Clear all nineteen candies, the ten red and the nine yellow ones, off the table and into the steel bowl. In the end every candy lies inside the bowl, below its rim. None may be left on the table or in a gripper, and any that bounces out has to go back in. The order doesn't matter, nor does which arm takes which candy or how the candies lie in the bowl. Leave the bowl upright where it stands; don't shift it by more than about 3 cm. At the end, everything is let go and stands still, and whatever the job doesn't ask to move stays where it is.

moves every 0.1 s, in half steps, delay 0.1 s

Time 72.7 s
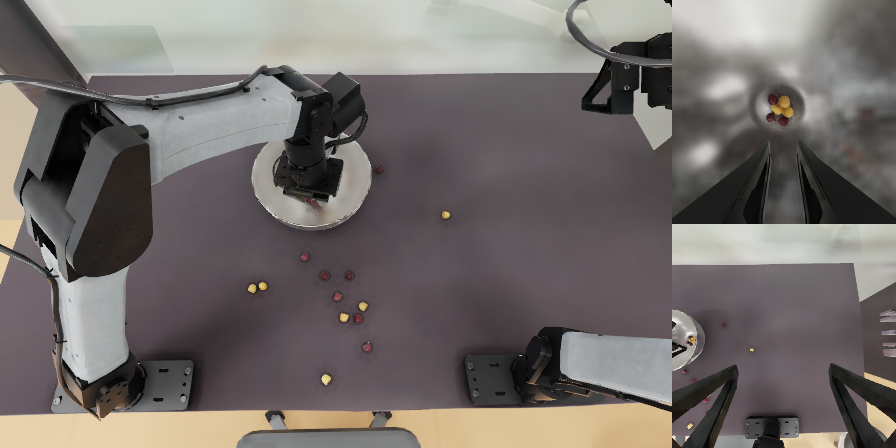C563 R592578328499588547600500501098 L497638329505600507598497478029

L505384400508498492500
L500416405505498497500
L498434413502498499500
L495444423502500499500
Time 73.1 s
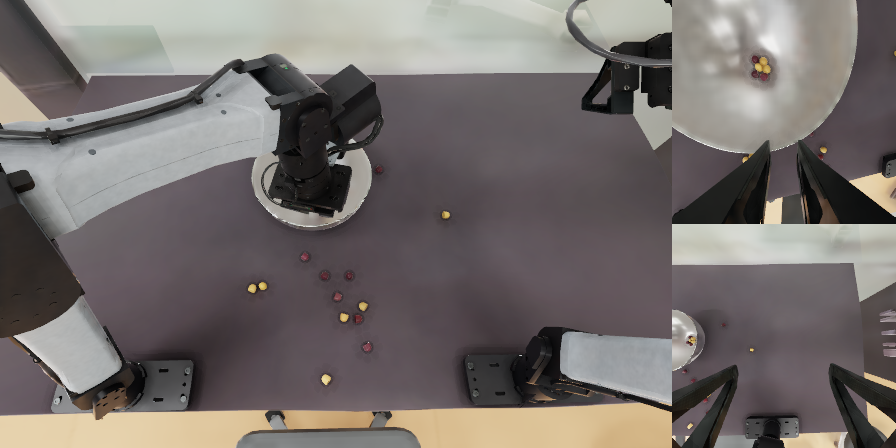C563 R592578328499588547600500501098 L498624313507599507597495475029

L495464425504502501500
L498482421504506501500
L496496421501508502500
L495508425501508502500
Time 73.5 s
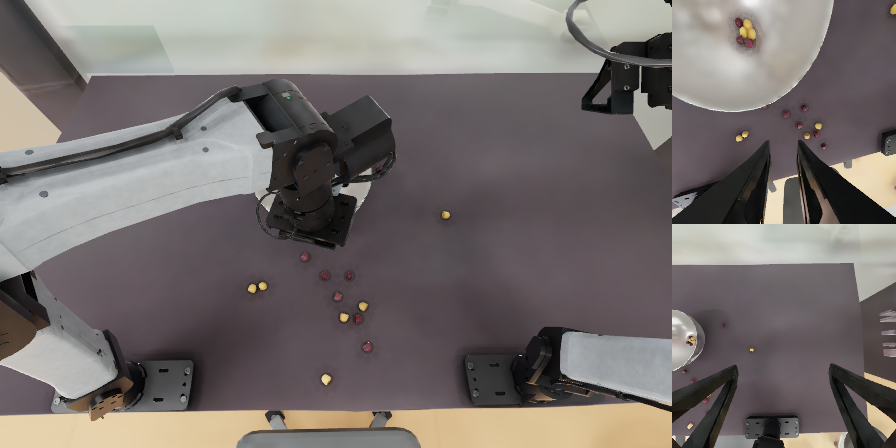C563 R592578328499588547600500501098 L499624299505600505595497470029

L498514428503510503500
L504516431504510501500
L504516431504510501500
L503518433502508499500
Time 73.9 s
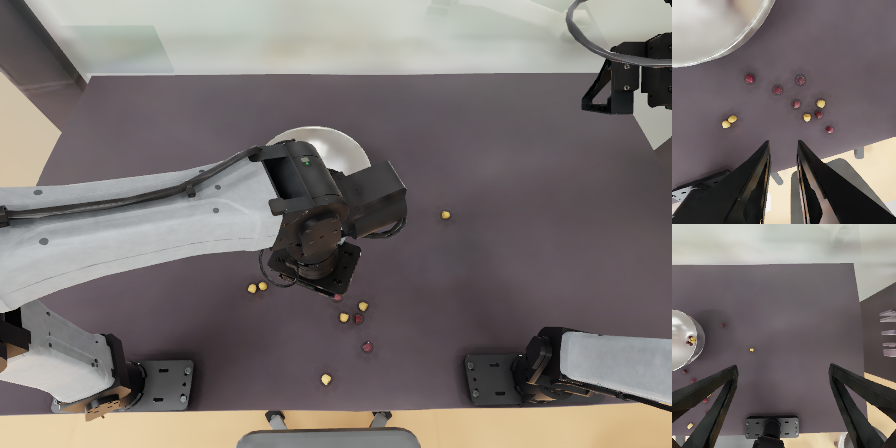C563 R592578328499588547600500501098 L499630286501600502593500463029

L505516433502508499500
L505518433502510499500
L506520430502510499500
L506520430500510500500
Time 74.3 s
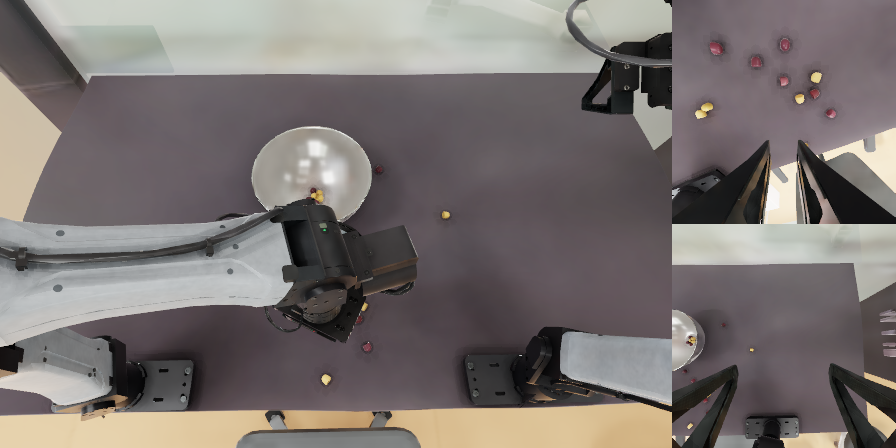C563 R592578328499588547600500501098 L500637274499600501589501455029

L506522430500508500500
L508526432498508500500
L503530435497508503500
L501524453497504503500
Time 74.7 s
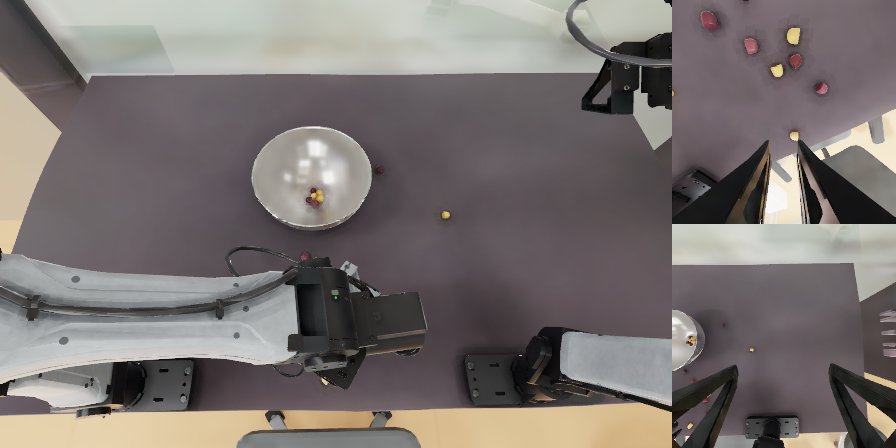C563 R592578328499588547600500501098 L502641262499600501586501448029

L499528471
L499530485
L496532489501500502500
L496528489
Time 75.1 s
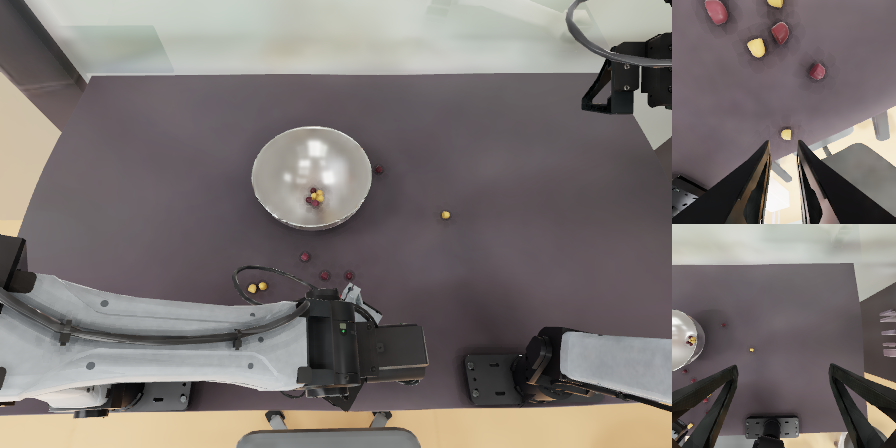C563 R592578328499588547600500501098 L502647259499600500585501448029

L498522491
L497518493
L497516493
L497514493
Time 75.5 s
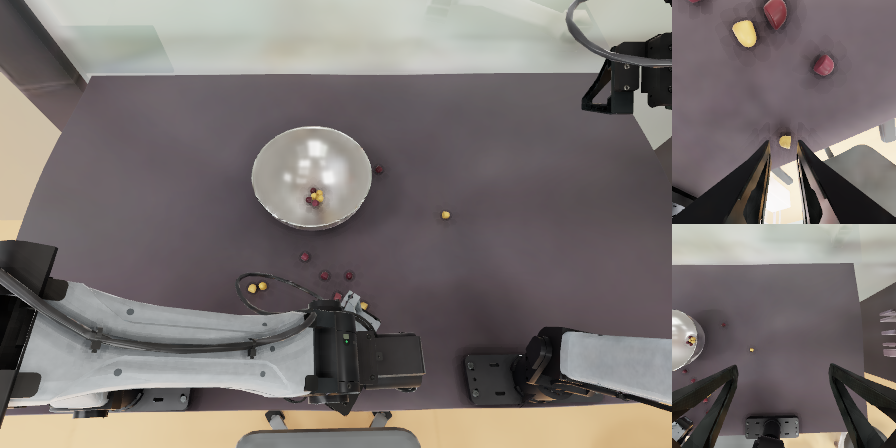C563 R592578328499588547600500501098 L502650258498600500585501447029

L499514494
L499512496
L499506496
L499502498
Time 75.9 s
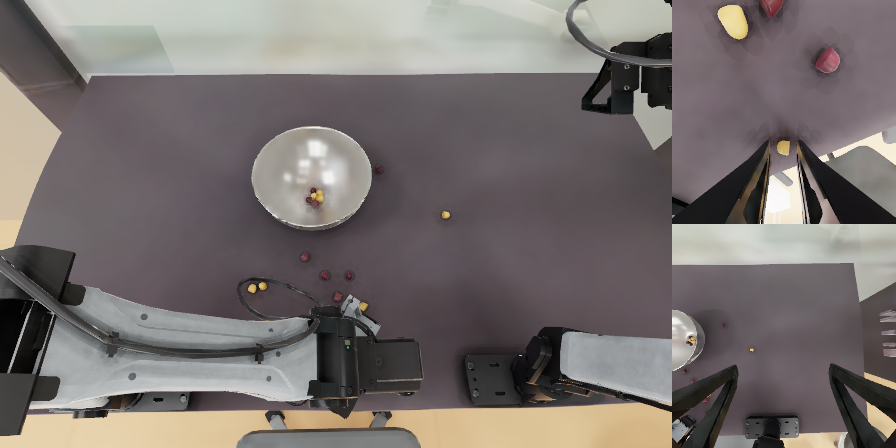C563 R592578328499588547600500501098 L501653257498600500585502447029

hold
hold
hold
L499500498500500500478
L500498500500500500478
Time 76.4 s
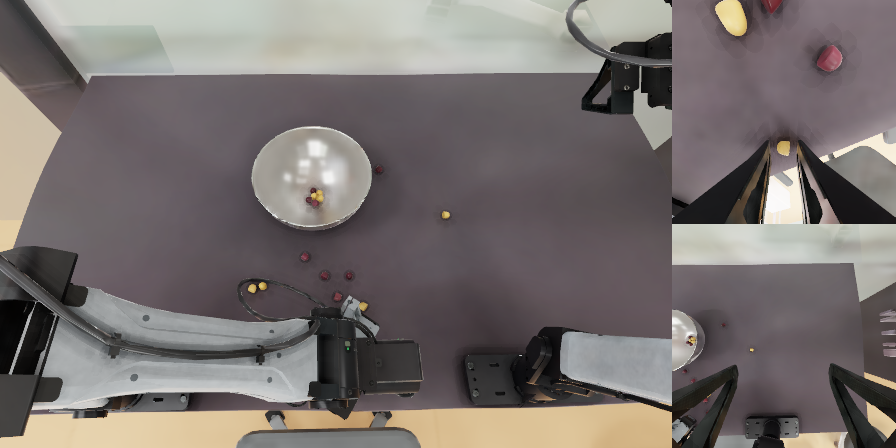C563 R592578328499588547600500501098 L501653257498600500585502447017

L500498500500500500491
hold
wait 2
L498458508
L497418514502500499500
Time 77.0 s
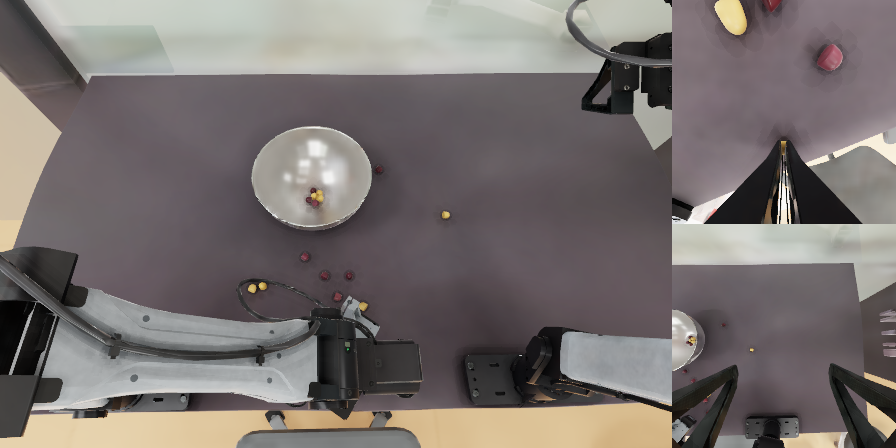C563 R592578328499588547600500501098 L500653257495600500585504447006

L507390539504500491500
L526372564505502479500
L522374583507502479500
L514382590508506483500
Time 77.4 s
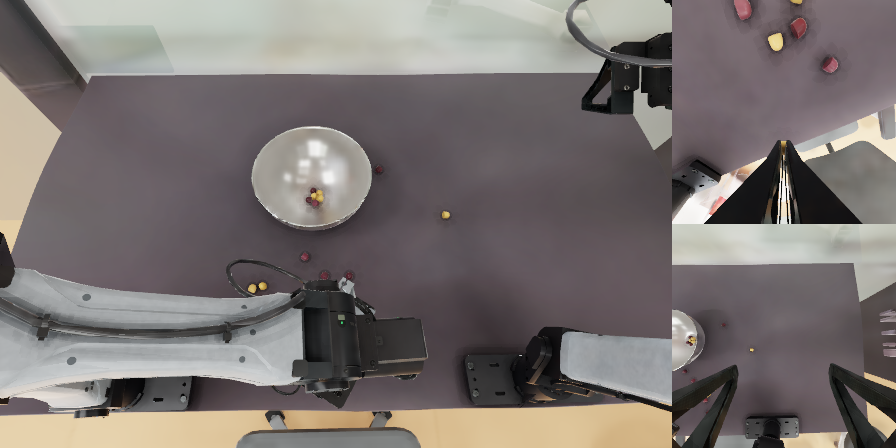C563 R592578328499588547600500501098 L498637263495600500586504450006

L514416563508508485500
L516446537508508485500
L510468517506508491500
L507472514506506493500
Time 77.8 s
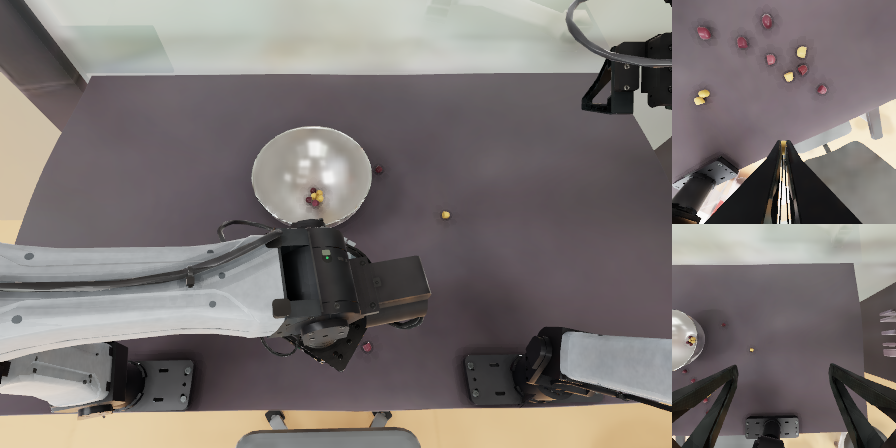C563 R592578328499588547600500501098 L499630269498600501586502448006

L509472514506504491500
L509472514506504491500
L507476512504502493500
L504484509503502495500
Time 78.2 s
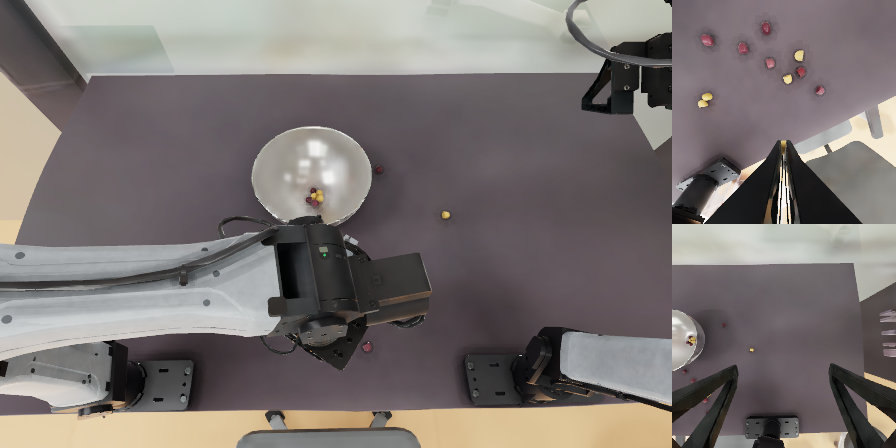C563 R592578328499588547600500501098 L500628270500600503585501447006

L501492504
hold
hold
hold
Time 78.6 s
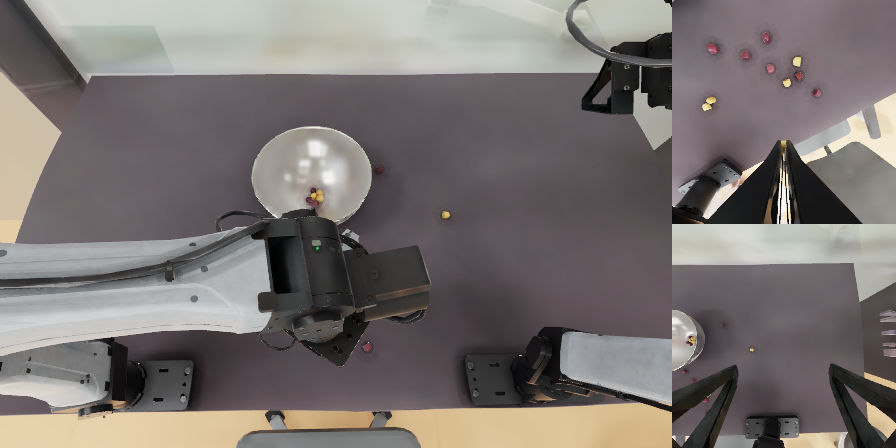C563 R592578328499588547600500501098 L501627271501600503584501446006

L497496530
L496492559
L495492573
L497494573500504498500
L497500575502506500500
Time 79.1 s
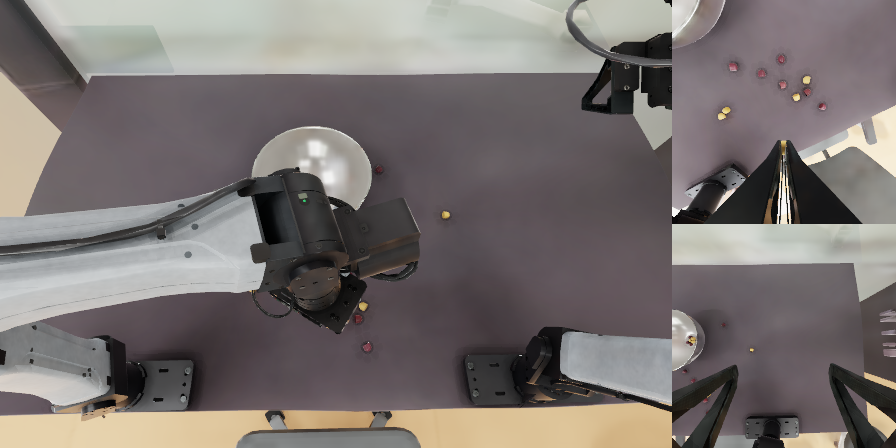C563 R592578328499588547600500501098 L500623282504600505586499449006

L498504571501506502500
L497508573499508504500
L497508575499508506500
L497508573499508504500
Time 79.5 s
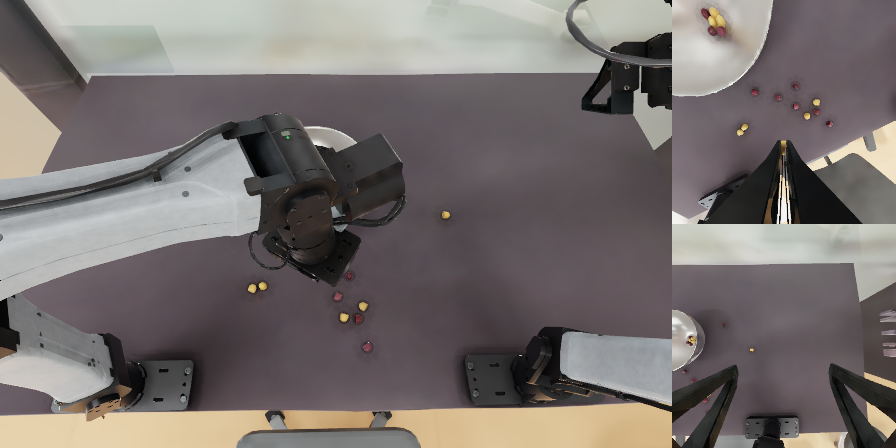C563 R592578328499588547600500501098 L499621296506600507586499449006

L497508573499508504500
L497508575499508504500
L500510572497506503500
L499518574498506501500
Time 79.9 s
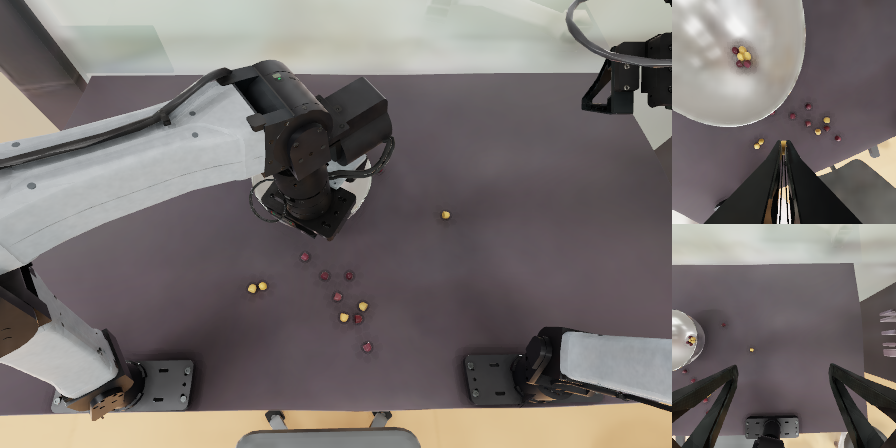C563 R592578328499588547600500501098 L498619310506599509586499449006

L499526576498506501500
L496530569498506501500
L498548561496506501500
L498564559498506500500
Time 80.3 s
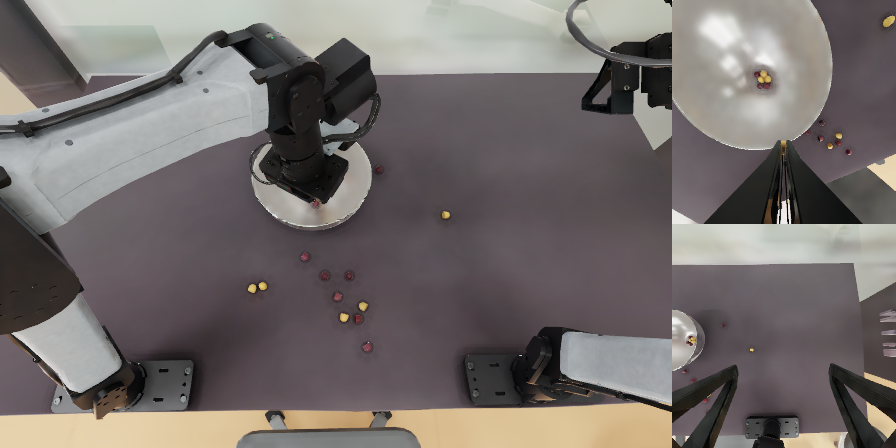C563 R592578328499588547600500501098 L495621322506599510586500449006

L500570553496506499500
L494582544494506501500
L490592535491506502500
L486598525491506504500
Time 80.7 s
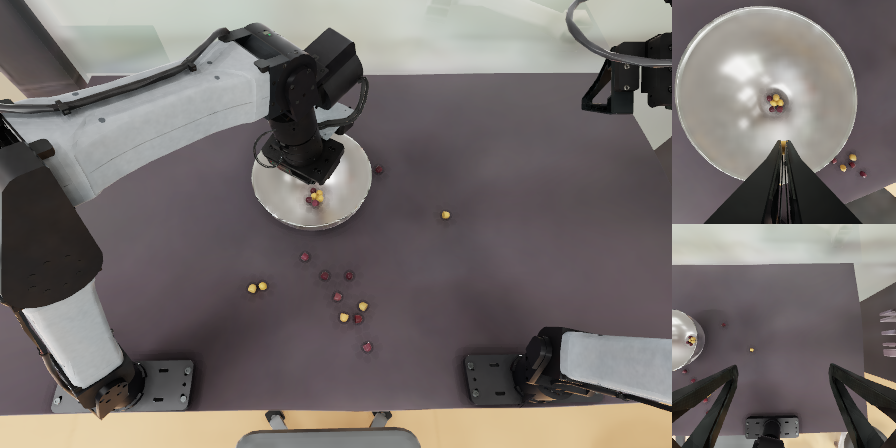C563 R592578328499588547600500501098 L495627334510598516586500448006

L488584509488504506500
L491576502486504505500
L495570503487504503500
L493572504487504503500
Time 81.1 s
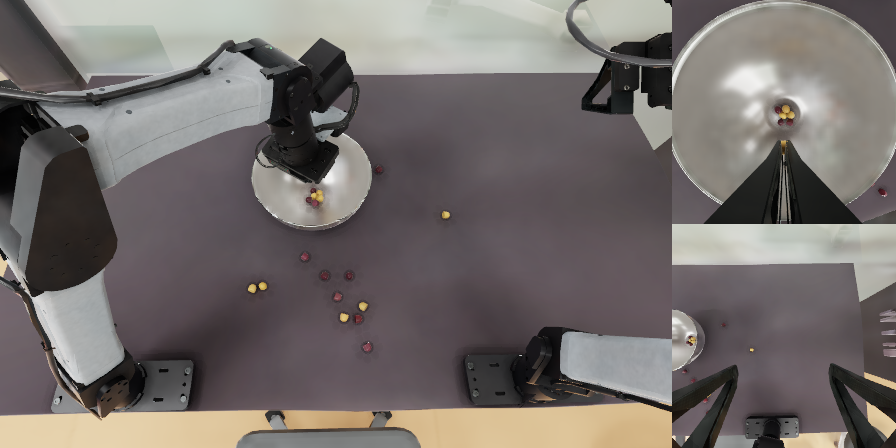C563 R592578328499588547600500501098 L494634338509598516585501448006

L492570500487502503500
L493564496487502503500
L496560493487502503500
L496560493487502503500
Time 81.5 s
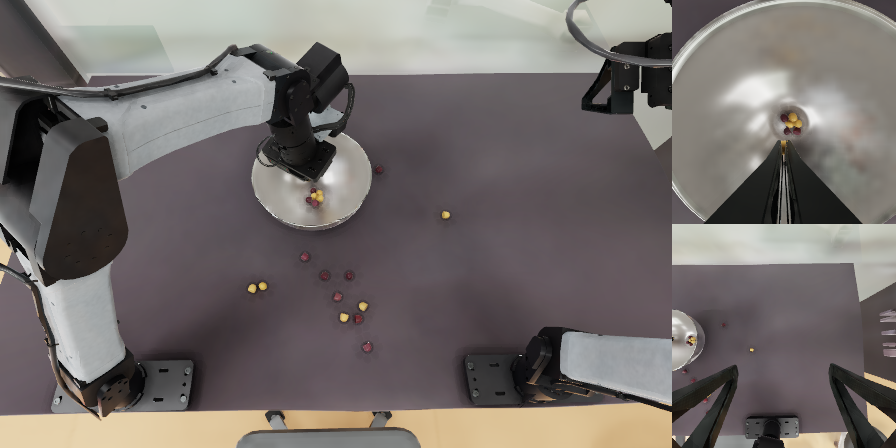C563 R592578328499588547600500501098 L493637341509598515585501448006

L497560493487502503500
L497558493487502501500
L498554491489502502500
L499548487489502502500
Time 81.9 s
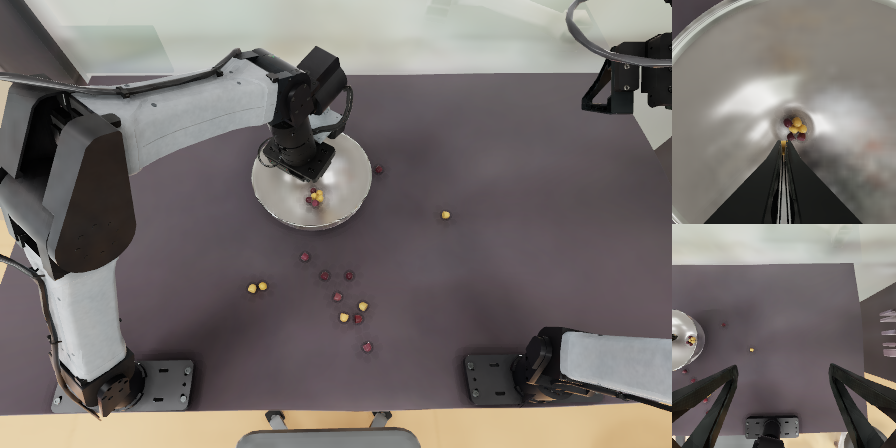C563 R592578328499588547600500501098 L492640343509598516585501447006

L498548483487502503500
L496548481487502503500
L498546481487502503500
L498544481487500503500
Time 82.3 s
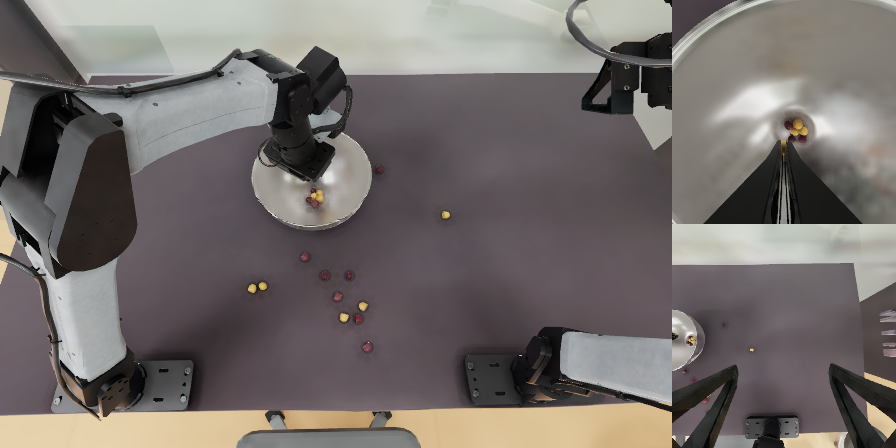C563 R592578328499588547600500501098 L492640343509598516585501447006

L498544483487500503500
L498538483489500502500
L498522489494500501500
L501508496
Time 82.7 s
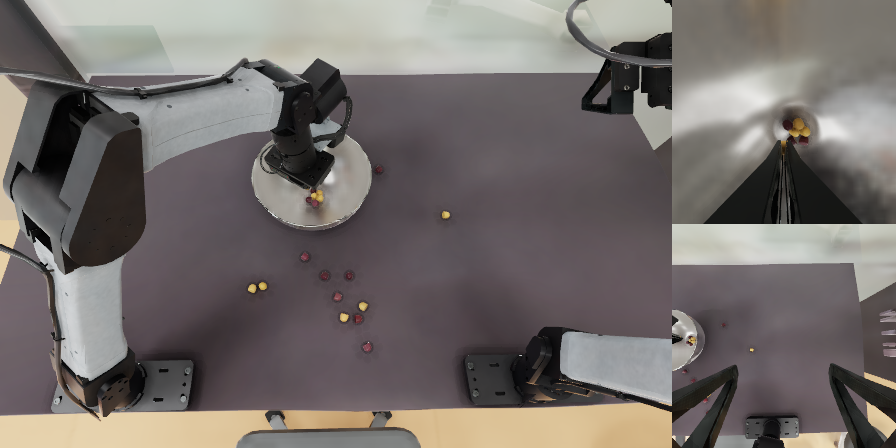C563 R592578328499588547600500501098 L492646340507599510585500447006

hold
hold
hold
hold
L500498500500500500523
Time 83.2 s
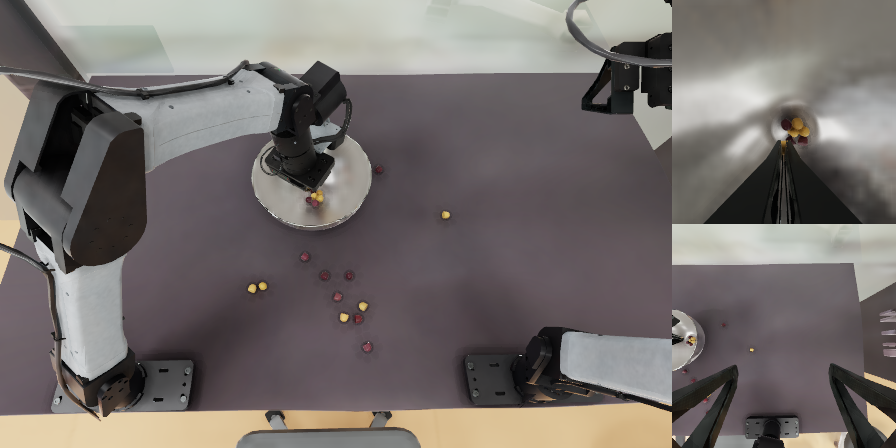C563 R592578328499588547600500501098 L492646340507599510585499447006

L500496500500500500523
L512470474500500500511
L525444446
L536416426500498502500
